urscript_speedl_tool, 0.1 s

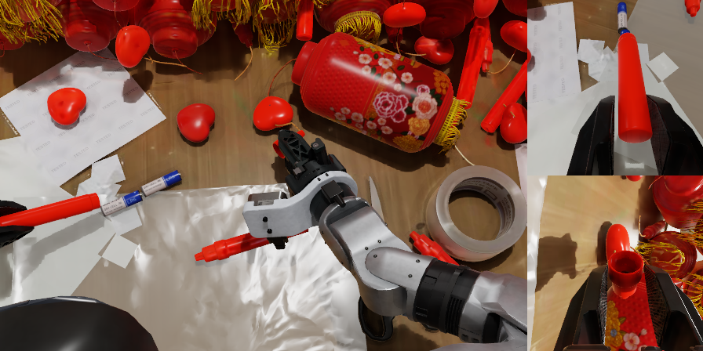R 22 701 271, -40 48 78, -23 -88 42, 25. L -266 665 173, 68 66 31, 43 -2 -90, 20. Camera 751, -1 95 32, 100 1 0

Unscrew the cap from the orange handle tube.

speedl(in_tool([0.000, 0.000, 0.000, 0.00, 0.00, 0.00]), a=5) # right
rq_move(255) # right
speedl(in_tool([0.051, 0.044, 0.073, 0.03, 0.24, -0.37]), a=5) # left
rq_move(255) # left
